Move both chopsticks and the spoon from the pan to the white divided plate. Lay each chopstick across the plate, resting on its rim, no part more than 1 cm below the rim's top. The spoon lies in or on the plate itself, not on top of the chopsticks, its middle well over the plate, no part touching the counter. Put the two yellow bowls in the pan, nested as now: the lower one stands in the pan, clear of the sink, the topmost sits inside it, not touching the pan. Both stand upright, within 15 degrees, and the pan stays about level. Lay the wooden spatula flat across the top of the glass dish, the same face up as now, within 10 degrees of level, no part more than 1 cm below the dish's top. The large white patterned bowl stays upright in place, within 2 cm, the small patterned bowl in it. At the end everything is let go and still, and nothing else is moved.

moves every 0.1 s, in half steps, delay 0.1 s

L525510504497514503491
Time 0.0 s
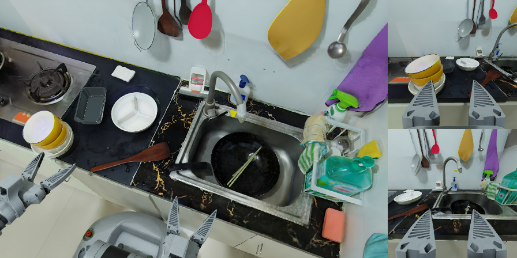C562 R500711296530534589595501468119e429664149 L379716337531538587594501466119e339663181

L549518506495530504491
L564516511496538506484e411564566
L568516511496538506490e408566580
L569520509494538506485
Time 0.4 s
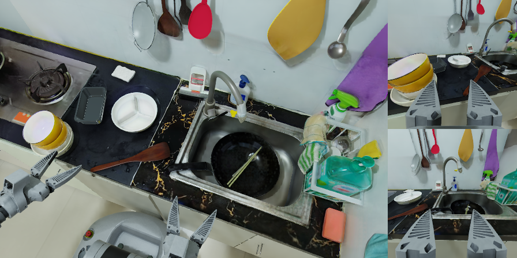C562 R500711296530534589595501468119e429664149 L388720338546543578585503448100e330672189

L565520510493538505490
L565518510493538505485
L564518513496536506490
L562518513496536506485
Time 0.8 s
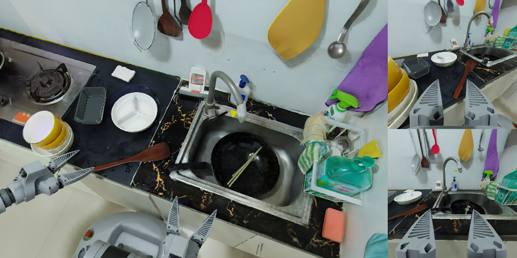C562 R500711296530534589595501468119e429664149 L401725339563548561568502427079e317684208

L560518512494538506490
L534508511498522505500
L529506511499518504490
L539514503497524503490
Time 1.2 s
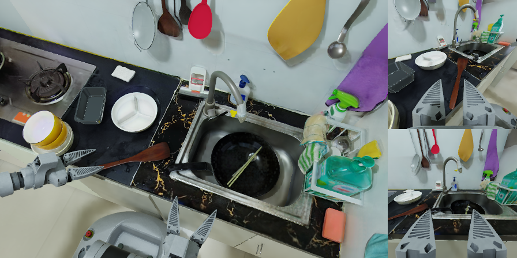C562 R500711296530534589595501468119e429664149 L410728341572553545552502415063e310691229

L538512505497524503500
L522506507499512503500
L518504504499510503490
L520508501496512501490
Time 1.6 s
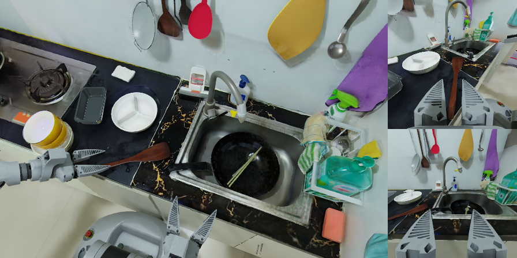C562 R500711296530534589595501468119e429664149 L416730341576555535541502409052e308692241

L520506501496512501495
L516504503498510501500
L513504502498508501500
L513502500498506501500
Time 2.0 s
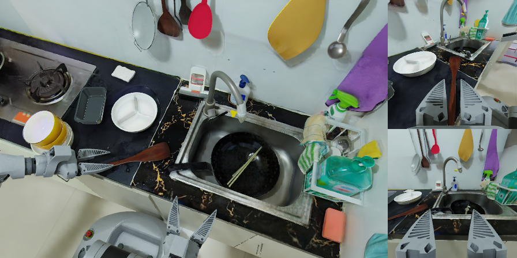C562 R500711296530534589595501468119e429664149 L419732342577556529534501406044e307692249

L512502498498506501500
L512504498498508501500
L512504498498508501500
L508500499
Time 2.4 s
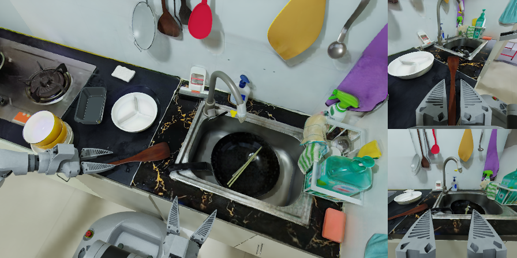C562 R500711296530534589595501468119e429664149 L421732342578557525530500405044e307692253

L504498499
L503500497
L503500497
hold
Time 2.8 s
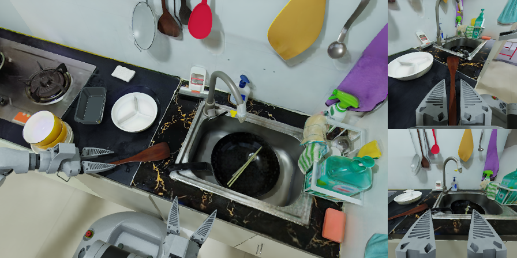C562 R500711296530534589595501468119e429664149 L422732342578557524529500404044e307692255

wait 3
L514510503
L527518509
L531522521
L532526524
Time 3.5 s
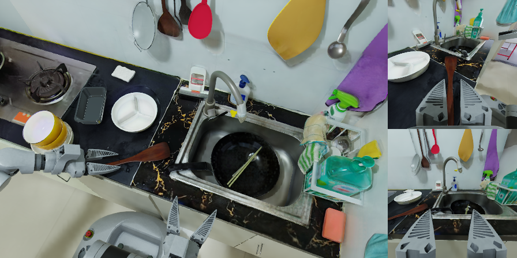C562 R500711296530534589595501468119e429664149 L427735341579557522528499404044e308693257

L529522521503500501494
L523518522503500501494
L513512519503498501489
L505508515503498501492
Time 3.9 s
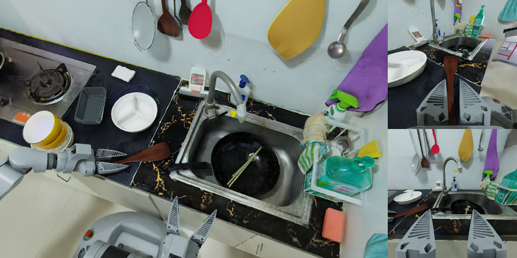C562 R500711296530534589595501468119e429664149 L433740344579557521527499404036e312695261

L500504511503498501488
L497502510503498501488
L496502508501498502488
L496502508501498502491
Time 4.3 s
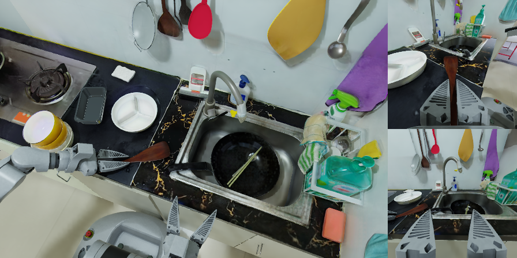C562 R500711296530534589595501468119e429664149 L434740344579557522527499404018e312695262

L496502506501498502492
L496502506501498502494
L498502505501498502494
L497482503500498500504
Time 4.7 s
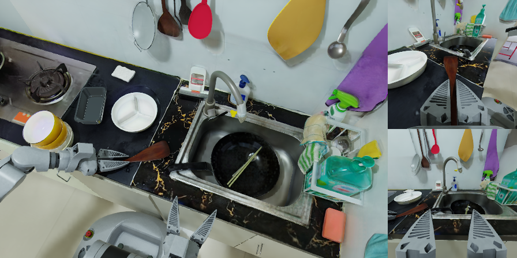C562 R500711296530534589595501468119e429664149 L434740345579557522527500404017e313695262

L497464503
L501446502
L505440496
L503442497
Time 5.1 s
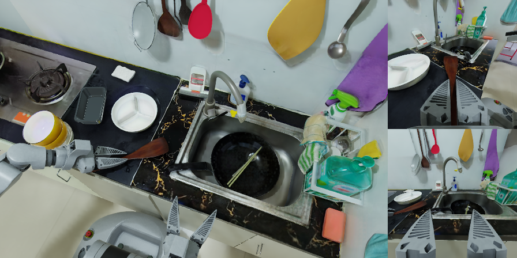C562 R500711296530534589595501468119e429664149 L433734346578558523529500404017e313695264

L503446497
L503466497
L503484497
L502494495
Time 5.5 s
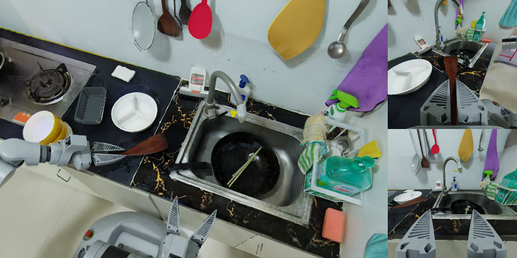C562 R500711296530534589595501468119e429664149 L433726346578558524529500404017e313695267

L502494495
L503496497
hold
hold
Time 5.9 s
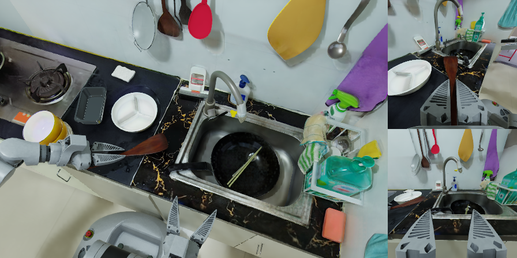C562 R500711296530534589595501468119e429664149 L433725345579557523528500404017e313695267

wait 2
L492496518500488500500
L483490536500474500500
L477488553503464501500
L476486556501460502500
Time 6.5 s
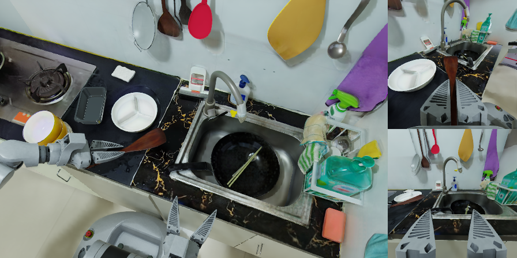C562 R500711296530534589595501468119e429664149 L431724350576557532539500408017e316697266

L476486551500460500500
L476482556502460499500
L475486554504462494500
L486490531502478495500
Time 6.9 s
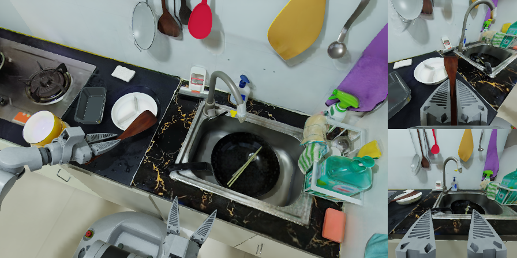C562 R500711296530534589595501468119e429664149 L426721361564557552563501422017e325703263

L496500508499494498500
L497502503
L495502504
L495504504
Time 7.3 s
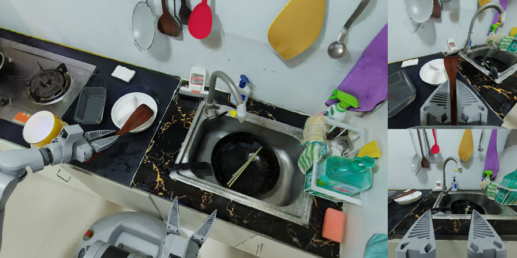C562 R500711296530534589595501468119e429664149 L425720363562555556567500426017e329705261

L495504504
hold
hold
hold
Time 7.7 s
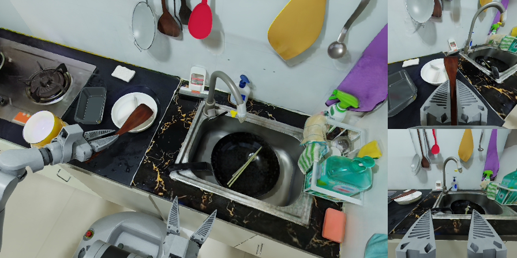C562 R500711296530534589595501468119e429664149 L425721364562555556567500426017e329706260

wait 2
L490494521504488499500
L479490542507474495500
L473486555510466492500
L473482559512464491500
L468486558510462492500
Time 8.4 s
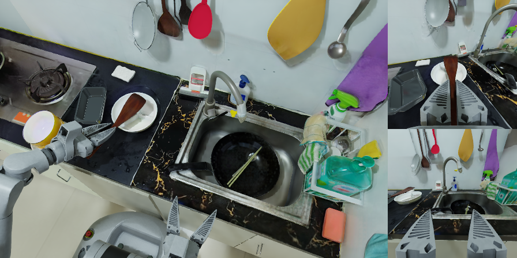C562 R500711296530534589595501468119e429664149 L420719373551550570580502440017e338709255

L466488557508462493500
L464490553506462494500
L461492550502460495500
L458492547499460496500
